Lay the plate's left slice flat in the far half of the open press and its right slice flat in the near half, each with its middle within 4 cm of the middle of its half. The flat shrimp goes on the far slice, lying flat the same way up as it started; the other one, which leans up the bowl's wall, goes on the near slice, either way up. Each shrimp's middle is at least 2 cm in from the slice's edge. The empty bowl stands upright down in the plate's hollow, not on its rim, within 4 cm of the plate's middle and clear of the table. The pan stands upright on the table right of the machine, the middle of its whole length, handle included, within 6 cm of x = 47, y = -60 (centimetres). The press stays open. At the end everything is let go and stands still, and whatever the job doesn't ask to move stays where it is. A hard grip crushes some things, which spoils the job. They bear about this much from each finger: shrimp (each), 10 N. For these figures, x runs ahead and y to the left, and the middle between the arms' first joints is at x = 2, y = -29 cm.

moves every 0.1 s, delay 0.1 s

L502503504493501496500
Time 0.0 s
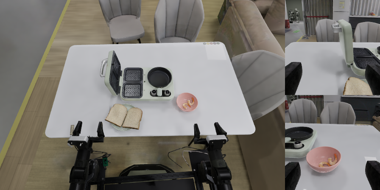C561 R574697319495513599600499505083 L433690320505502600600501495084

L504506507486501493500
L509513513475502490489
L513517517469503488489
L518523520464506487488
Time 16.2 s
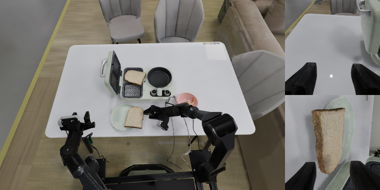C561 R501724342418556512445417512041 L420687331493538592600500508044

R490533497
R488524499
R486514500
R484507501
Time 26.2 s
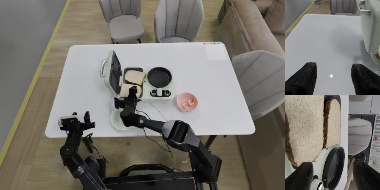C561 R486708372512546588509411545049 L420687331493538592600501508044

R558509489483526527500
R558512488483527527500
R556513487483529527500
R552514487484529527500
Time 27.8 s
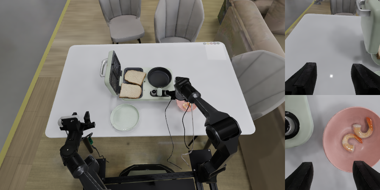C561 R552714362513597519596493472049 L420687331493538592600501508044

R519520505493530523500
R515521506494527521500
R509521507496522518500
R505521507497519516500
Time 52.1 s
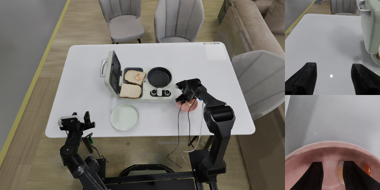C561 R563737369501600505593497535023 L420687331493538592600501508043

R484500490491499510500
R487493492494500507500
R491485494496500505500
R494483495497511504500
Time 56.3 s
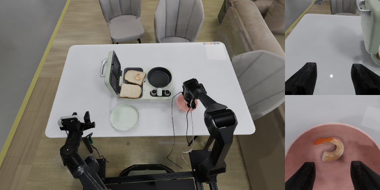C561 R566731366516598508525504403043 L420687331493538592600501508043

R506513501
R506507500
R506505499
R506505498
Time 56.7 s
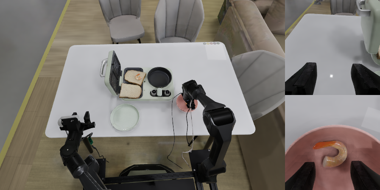C561 R566734367517598509526504404043 L420687331493538592600501508043

R506505499
R505504499
R503503499
R502501499
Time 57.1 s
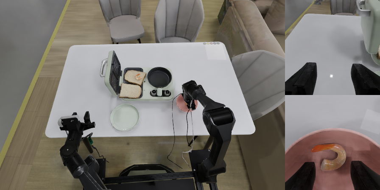C561 R567735366519598509527503404043 L420687331493538592600501508043

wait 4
R501503500
R502507500
R502509501
R502510502
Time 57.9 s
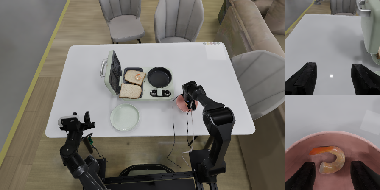C561 R568736366519598508527503404043 L420687331493538592600501508043

R502508503
R501506503
R501504502500500500492
R500504501500500500492
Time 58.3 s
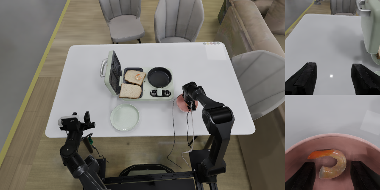C561 R569738367519598509527503404041 L420687331493538592600501508043

R500502501
hold
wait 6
R500501500500500500493
R500501500500500500493
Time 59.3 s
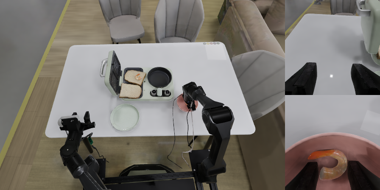C561 R569739367519598509527503404034 L420687331493538592600501508043

hold
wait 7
R498490499
R497480498
R497465498502500501500
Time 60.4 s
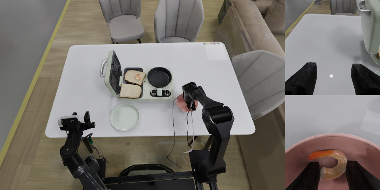C561 R569739367519598509527503404031 L420687331493538592600501508043

R496450499504499502500
R495448499504499502500
R496453497503499502500
R496469496
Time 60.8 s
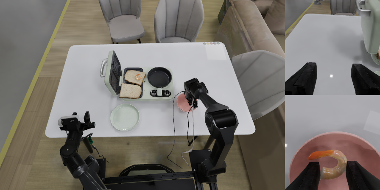C561 R569727368519597512527507404031 L420687331493538592600501508043

R496481497
R496488498
R497490498
R497490498
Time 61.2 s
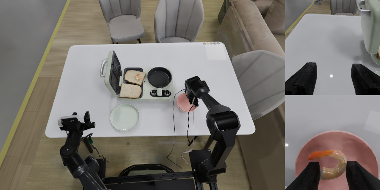C561 R568723367518597513527508404031 L420687331493538592600501508043

R496490498
R497491499
R498494500
R498498500
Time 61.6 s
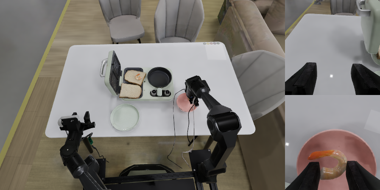C561 R568721367518598513527508404031 L420687331493538592600501508043

hold
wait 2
R487494503502492499500
R475489505503485498500
R458482509506474497500
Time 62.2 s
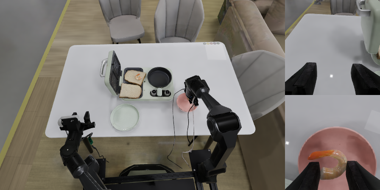C561 R566720367517597514531509405031 L420687331493538592600501508043

R448477511507467496500
R442475512508463495500
R439475513509461495500
R438478512509461495500
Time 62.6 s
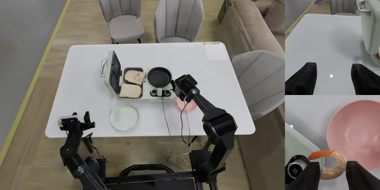C561 R547713370512596526563513423031 L420687331493538592600501508043

R437481513509461494500
R434485515509461494500
R432487516510461494500
R430489516510461494500
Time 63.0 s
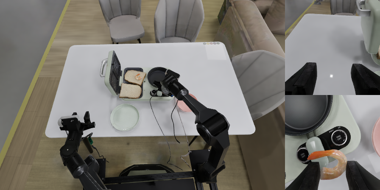C561 R526707373502593536590514459031 L420687331493538592600501508043

R428489516511461495500
R427492516512461495500
R426494515512462496500
R430497514511465498500
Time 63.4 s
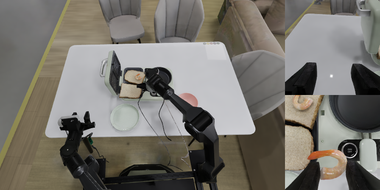C561 R503706377491590542600508503031 L420687331493538592600501508043

R435498513511468499500
R447501513510475500500
R457502513509481501500
R470502513507489503500
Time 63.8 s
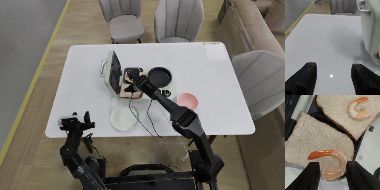C561 R484711380481588543593502537031 L420687331493538592600501508043

R479501513506494505500
R486497511505498506500
R489492510505499506500
R489487509506499507500
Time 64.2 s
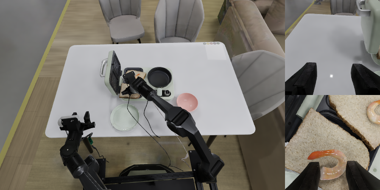C561 R480718381481589541590500544031 L420687331493538592600501508043

R489484509507500508500
R490483509507500508510
R491483508506500507510
R492479508506500507506
